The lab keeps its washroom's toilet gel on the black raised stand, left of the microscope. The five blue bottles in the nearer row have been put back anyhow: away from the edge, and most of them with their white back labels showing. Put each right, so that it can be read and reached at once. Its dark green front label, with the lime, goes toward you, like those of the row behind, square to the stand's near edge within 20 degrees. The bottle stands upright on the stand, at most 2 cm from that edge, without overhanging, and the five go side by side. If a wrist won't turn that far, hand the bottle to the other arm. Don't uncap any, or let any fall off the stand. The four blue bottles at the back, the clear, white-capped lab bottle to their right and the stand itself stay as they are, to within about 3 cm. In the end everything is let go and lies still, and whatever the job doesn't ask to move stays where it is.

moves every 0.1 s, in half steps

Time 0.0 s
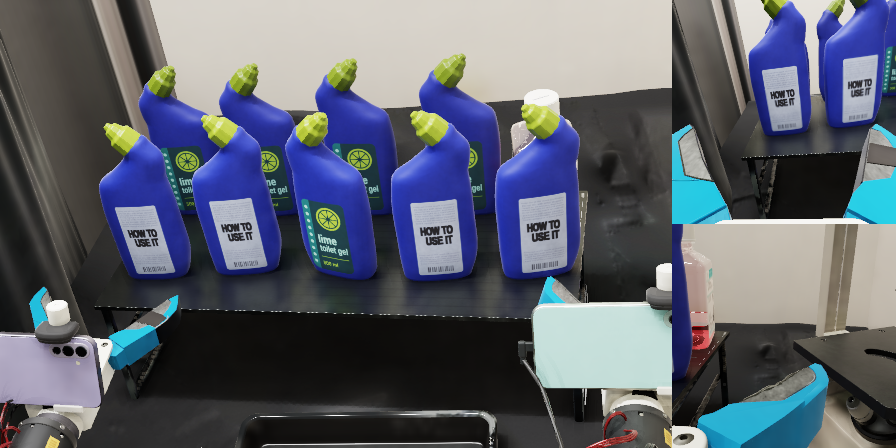C535 R550662440525501597597504475141 L410660459513498599598513487142

L502494502498506498500
L503488506496514497500
L504454518495522493500
L510414531499528490500
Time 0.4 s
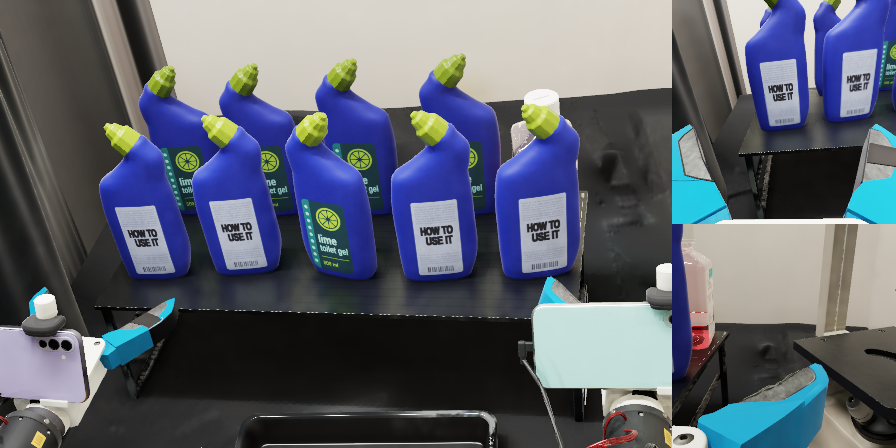C535 R550662440525501597597504475141 L409659461520502598597510480142

L512382543501526490477
L515376551499524492477
L513390557493518493482
L514406561489514493493
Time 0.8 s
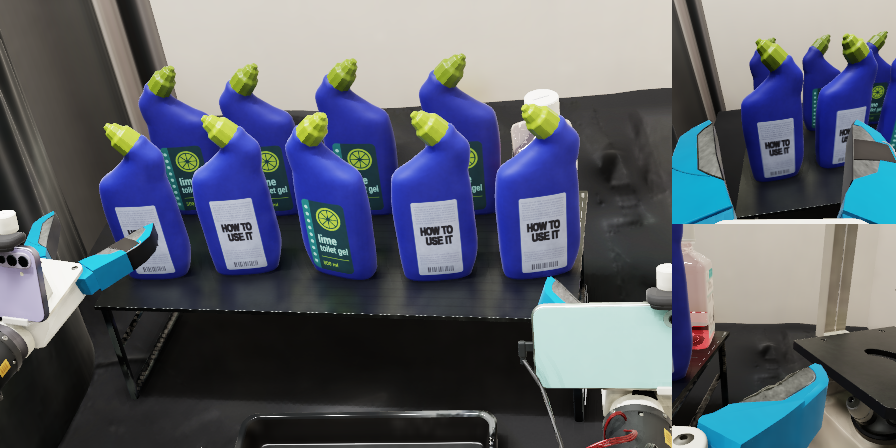C535 R550662440525501597597504475141 L411641470533502594594505467114

L511444557485508496500
L511474551483504496500
L504494532488500498500
L498498518494498499500
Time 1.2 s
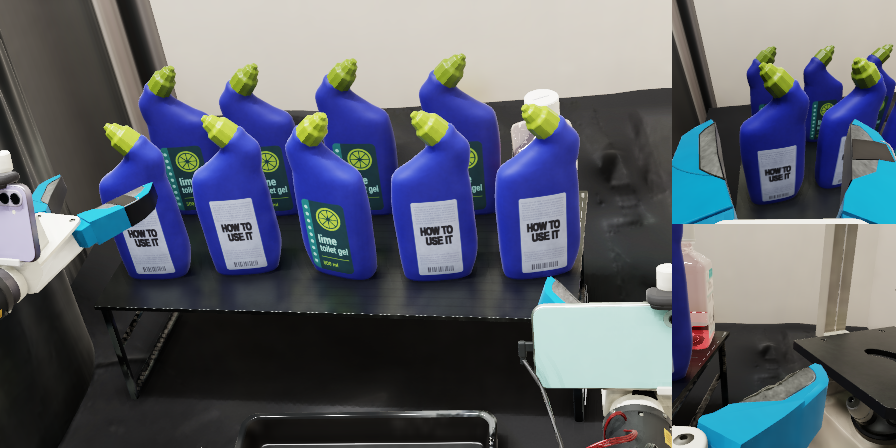C535 R550662440525501597597504475141 L412636477535508593594500465113

L501496506
L502490504
L502488502
L502488502
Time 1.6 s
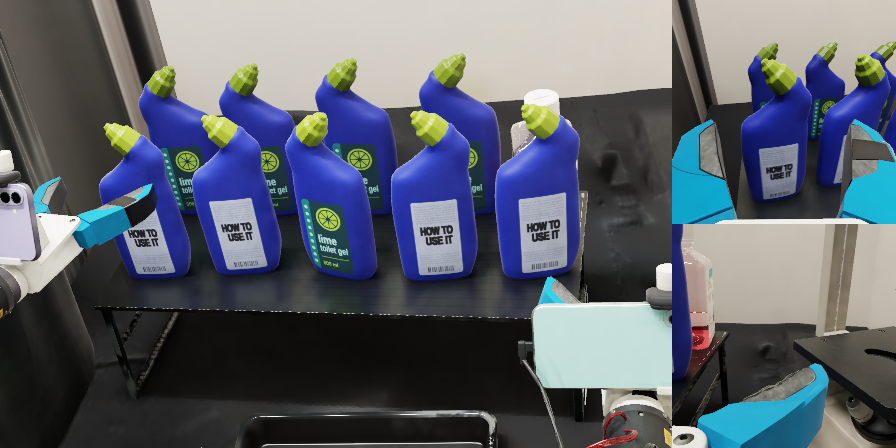C535 R550662440525501597597504475141 L412637478535509593594500465113

L502488502
L502490502
L502494500
hold
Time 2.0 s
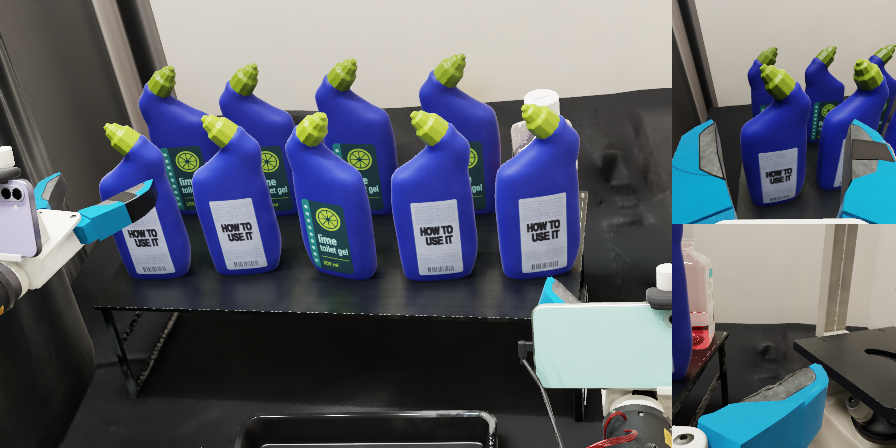C535 R550662440525501597597504475141 L412635478535508593594501465113

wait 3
L506498517
L517498536502502500500
L528496561504504498500
L536500576504506498500
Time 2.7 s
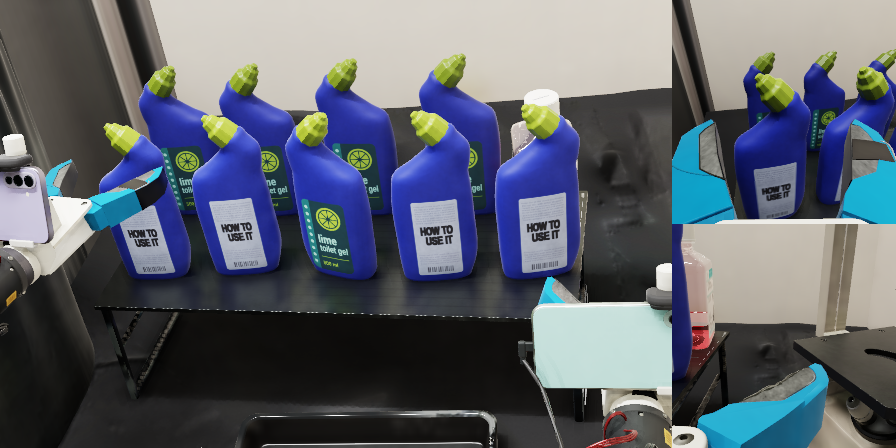C535 R550662440525501597597504475141 L415635485536506593593500464113

L534500574504506499500
L529500565
L522500546502504500500
L516500532
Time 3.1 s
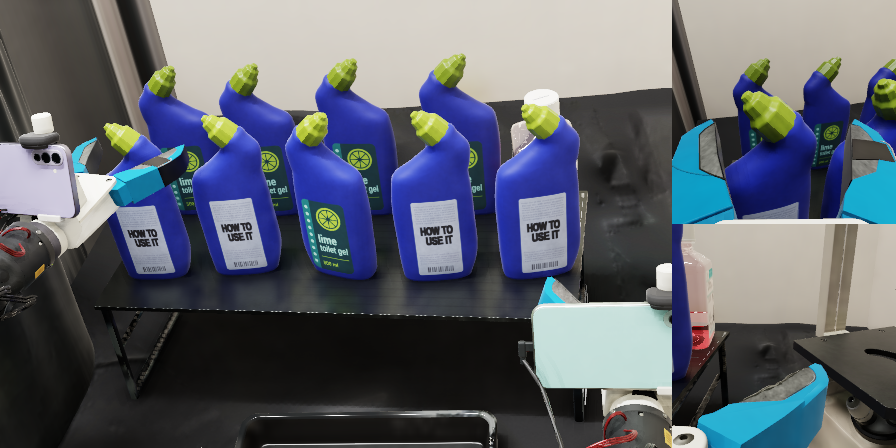C535 R550662440525501597597504475141 L419635495538505592592500462113

L510502519
L507502511
L505504505
L502504504
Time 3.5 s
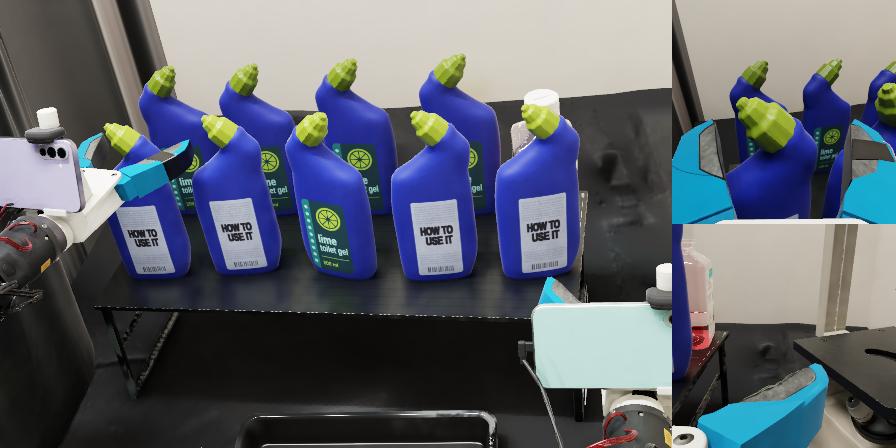C535 R550662440525501597597504475141 L420634497539504592592500461113

L500504502502500502460
L500504502502500502460
L500504502500500502460
L502506500500502500460
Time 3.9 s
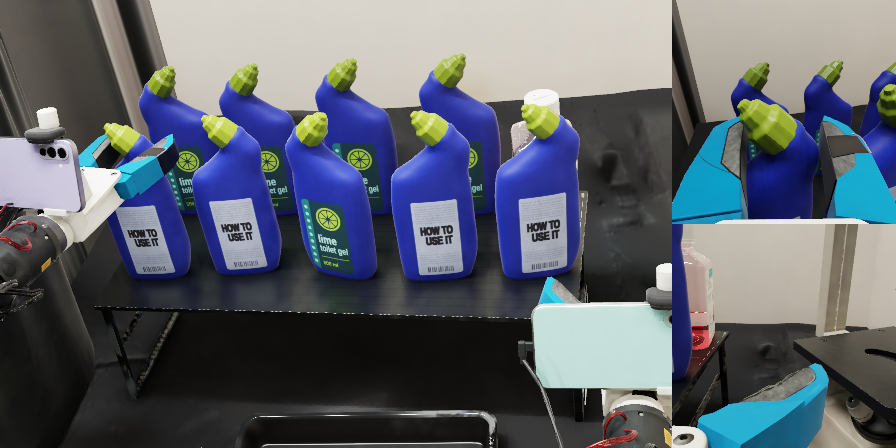C535 R550662440525501597597504475141 L421634497539504592592500461062

L502506500500502500460
L498506500500500502460
L498504500500500502460
L498504500500500502460
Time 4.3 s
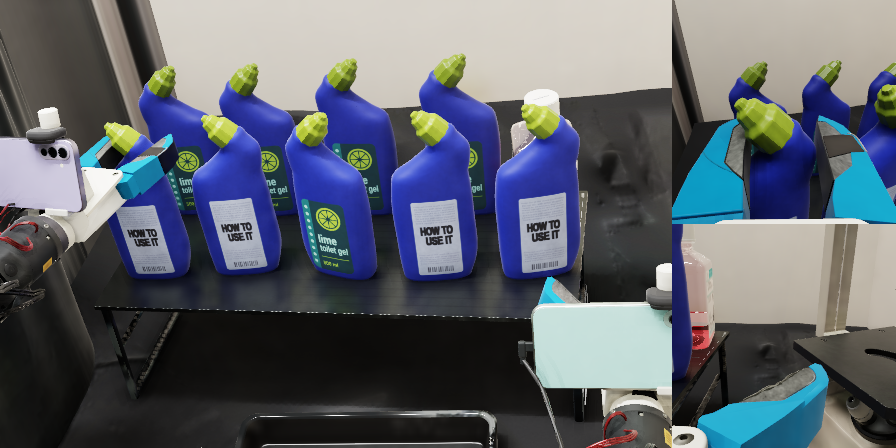C535 R550662440525501597597504475141 L421634497539504592592500461057

L500488498502500500490
L503472494506502499490
L493460495504490501490
L486448498501480506490
L467448498495458509490
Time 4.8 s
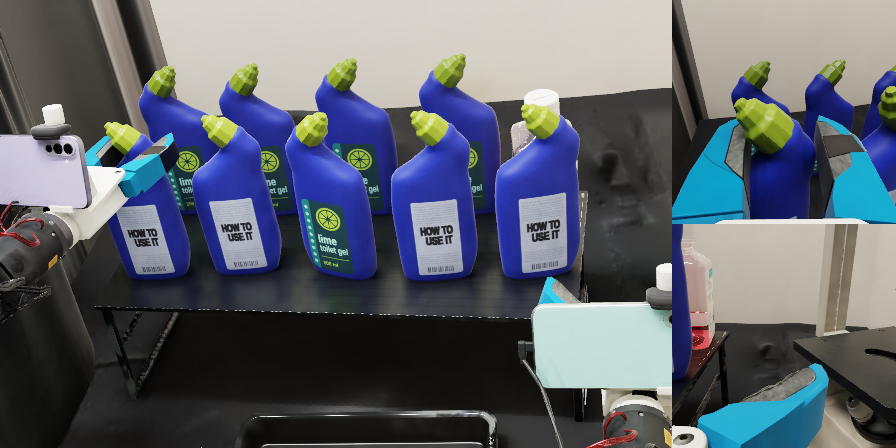C535 R550662440525501597597504475141 L421634498534506594594500466056

L451446496491440511490
L438446490493428509490
L429446483495422505490
L430442477504420501490
